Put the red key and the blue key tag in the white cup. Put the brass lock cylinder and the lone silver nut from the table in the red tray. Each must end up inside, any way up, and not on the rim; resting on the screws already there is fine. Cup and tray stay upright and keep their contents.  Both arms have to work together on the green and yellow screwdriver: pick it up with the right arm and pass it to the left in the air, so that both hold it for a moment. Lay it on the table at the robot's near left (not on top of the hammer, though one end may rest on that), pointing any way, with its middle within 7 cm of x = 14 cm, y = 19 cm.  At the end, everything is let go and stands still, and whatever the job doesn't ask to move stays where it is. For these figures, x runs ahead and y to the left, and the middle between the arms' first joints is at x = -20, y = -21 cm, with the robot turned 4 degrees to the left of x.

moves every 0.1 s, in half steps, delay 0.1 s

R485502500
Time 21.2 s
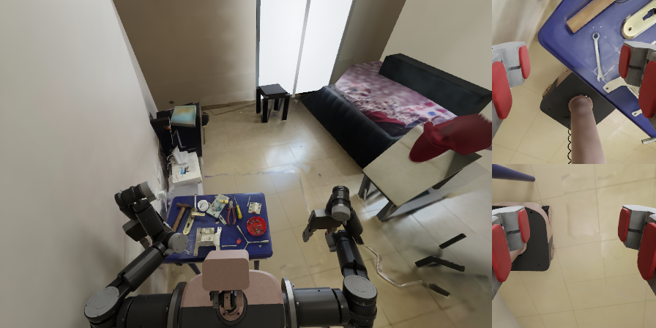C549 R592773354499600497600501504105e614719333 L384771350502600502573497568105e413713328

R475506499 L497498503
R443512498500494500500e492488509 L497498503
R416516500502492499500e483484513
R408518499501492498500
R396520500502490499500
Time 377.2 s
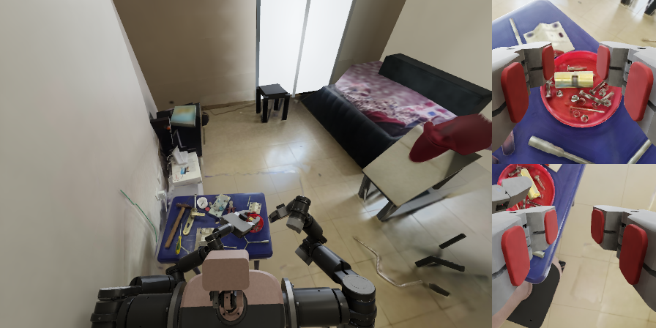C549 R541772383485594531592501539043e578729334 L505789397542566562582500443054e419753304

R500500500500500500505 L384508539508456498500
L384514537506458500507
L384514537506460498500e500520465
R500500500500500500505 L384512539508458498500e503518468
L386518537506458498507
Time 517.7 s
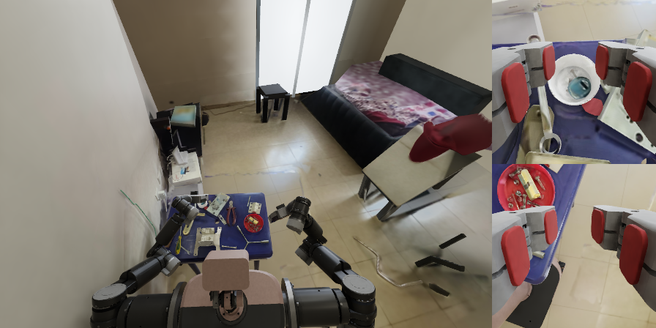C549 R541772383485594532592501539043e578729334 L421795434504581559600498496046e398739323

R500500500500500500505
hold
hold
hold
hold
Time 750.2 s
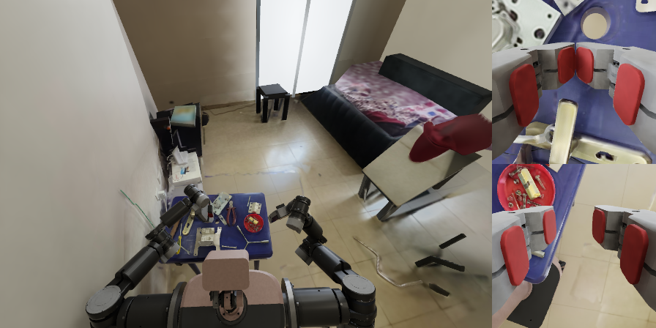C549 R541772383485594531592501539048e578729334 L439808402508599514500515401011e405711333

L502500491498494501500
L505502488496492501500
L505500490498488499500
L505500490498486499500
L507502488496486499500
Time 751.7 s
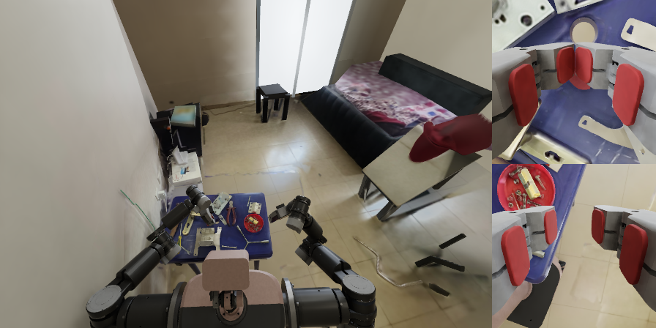C549 R541772383485594531592501539043e578729334 L441808396507599511539507408011e406713332

R500500500500500500505 L501500498499484498500
L505502494499486498500
L501500496500480500500
L501502496498484501500
L501502496499484498500
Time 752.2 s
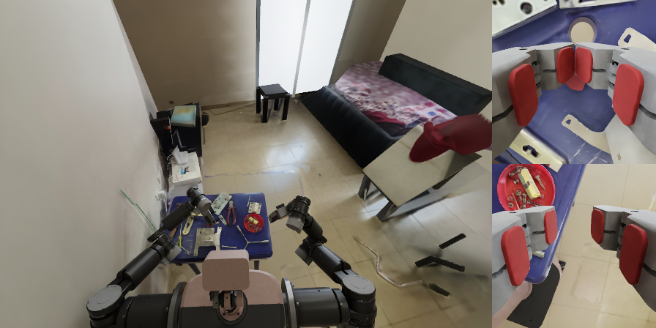C549 R541772383485594531592501539048e578729334 L441809395506599511554506416011e405716332

L499500496500480500500e496512499
L499504496500482500500
R500500500500500500505 L499502496500482500500
L501502496500480500500
L501502496500480500500
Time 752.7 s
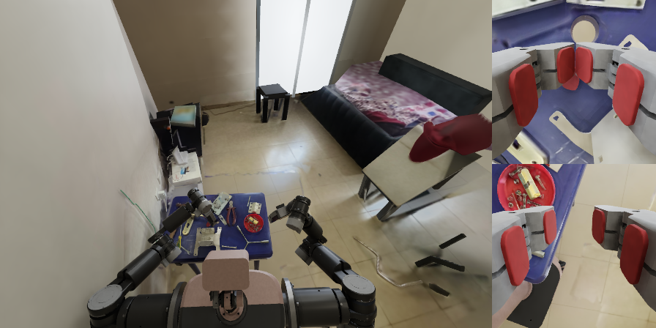C549 R541772383485594531592501539043e578729334 L441809394504599512569506428011e406718332

L501502496498482501500
L500502494498484501500
L501500496500484500500
L499502498500490500500
R498500501500500500505
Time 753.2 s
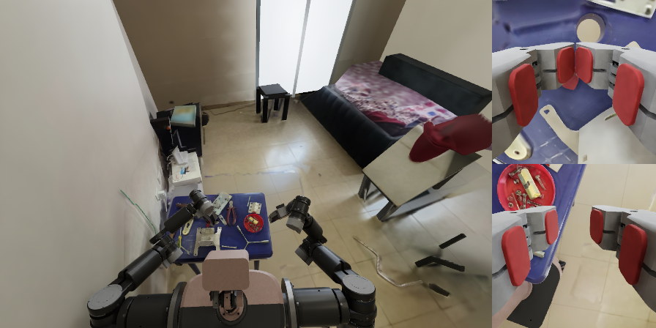C549 R541772383485594531592501539046e578729334 L440809393502599512578506438011e407718331

hold
hold
R502500499500500500505
hold
hold
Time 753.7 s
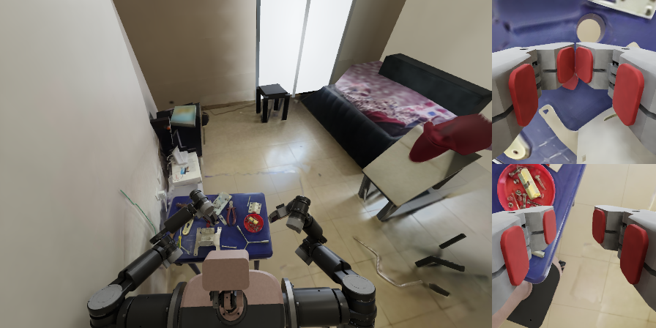C549 R541772383485594531592501539044e578729334 L440809393502599512579506439011e407718331

hold
hold
hold
hold
R500500500500500500505
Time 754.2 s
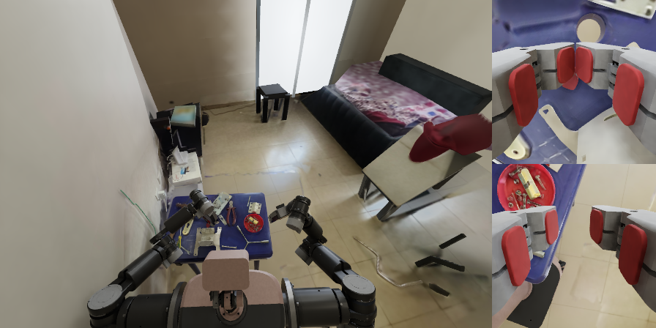C549 R541772383485594531592501539046e578729334 L440809393502599512579506439011e407718331

hold
hold
R500500500500500500505
hold
hold
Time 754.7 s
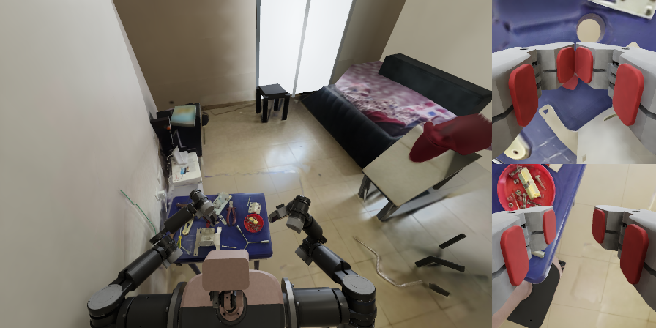C549 R541772383485594531592501539044e578729334 L440809393502599512579506439011e407718331

hold
hold
hold
hold
R500500500500500500505
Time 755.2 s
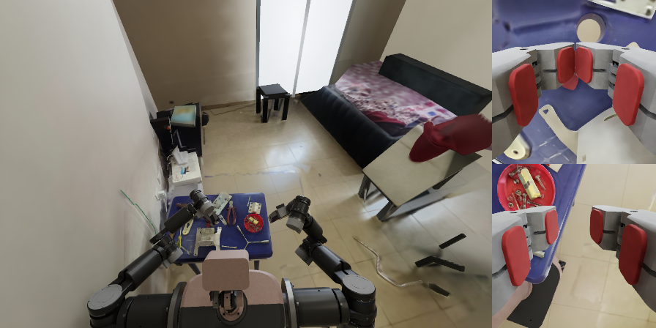C549 R541772383485594531592501539049e578729334 L440809393502599512579506439011e407718331

hold
hold
R500500500500500500505
hold
hold
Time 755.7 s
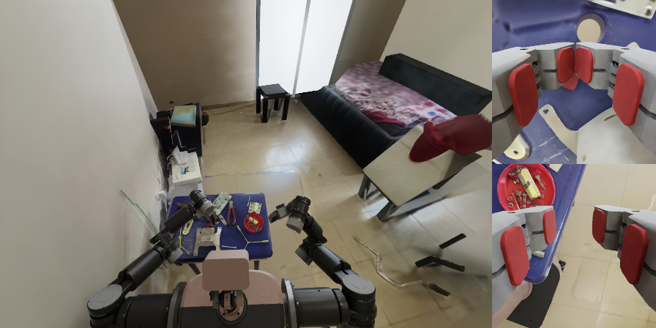C549 R541772383485594531592501539046e578729334 L440809393502599512579506439011e407718331

hold
hold
hold
hold
R500500500500500500505 L500486500
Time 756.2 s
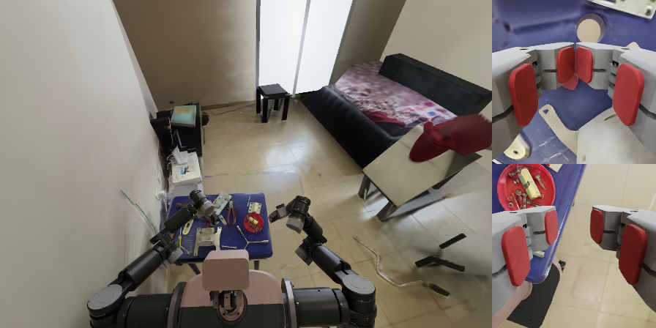C549 R541772383485594531592501539049e578729334 L440809393502599512579506439011e407718331

L500472500
L501480502
L501494502
hold
hold
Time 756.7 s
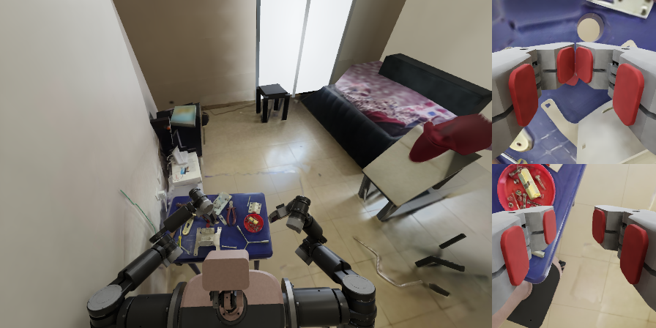C549 R541772383485594531592501539043e578729334 L440806393501599512579506439011e407717331

L499496498499494498537
L499492496501488496537
L498482492502476491512
L497478489500468487500
L498482492501476489507
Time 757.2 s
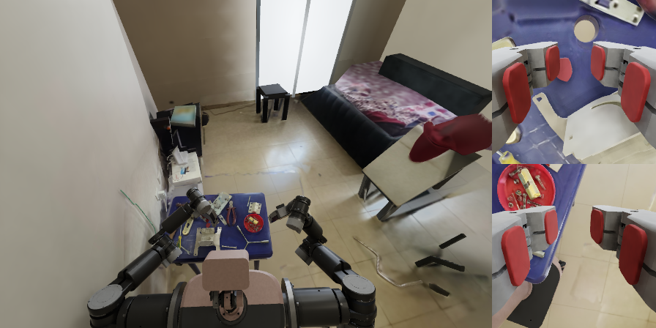C549 R541772383485594531592501539049e578729334 L441802391506599513588501452048e405720331

L496488495500484494500
L499494496501492498500
R500500500500500500505 L500500500500498500506
hold
hold
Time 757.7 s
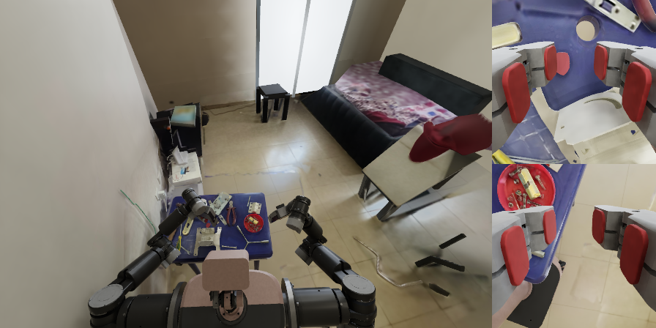C549 R541772383485594531592501539046e578729334 L440801390507599513591499460045e403723330

hold
hold
hold
hold
hold
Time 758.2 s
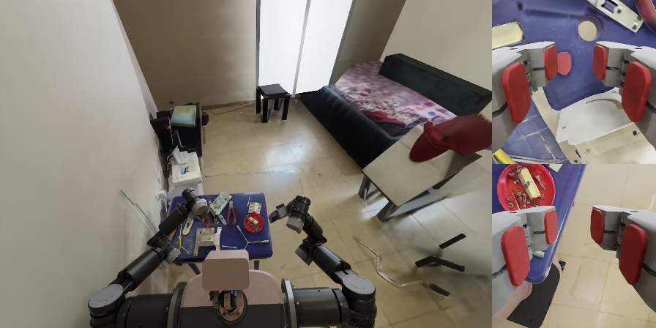C549 R541772383485594531592501539048e578729334 L440801390507599513592499460049e403722331

hold
hold
R500500500500500500506
hold
L500498500500500500506
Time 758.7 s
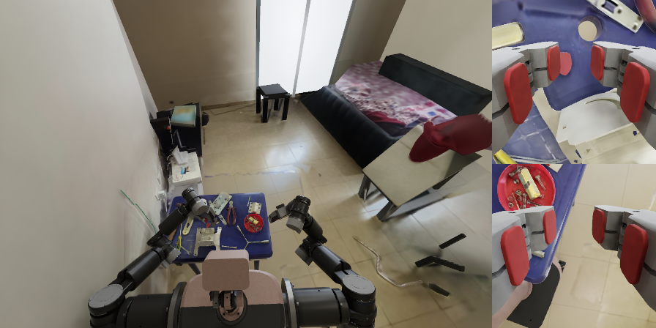C549 R541772383485594531592501539043e578729334 L440801390507599513592499460049e403722331

R500500500500500500505
hold
L500500500500500500505
hold
hold
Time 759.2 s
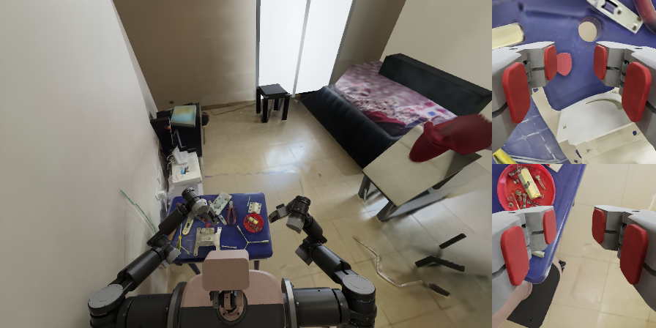C549 R541772383485594531592501539048e578729334 L440801390507599514592499460044e403722331

L500500500500500500506
hold
hold
L500500500500500500506
hold
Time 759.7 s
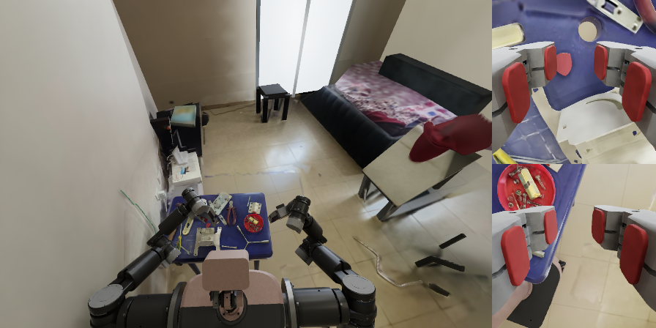C549 R541772383485594531592501539045e578729334 L440801390507599514592499460049e403722331

R498500501500500500505
L500500500500500500506
hold
hold
L500500500500500500507
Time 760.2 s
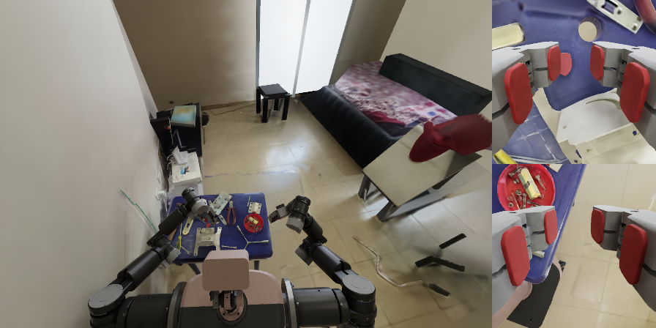C549 R541773383485594531592501539047e578729334 L440801390507599514592499460044e403722331

hold
hold
R500500500500500500505 L500500500500500500507
hold
hold
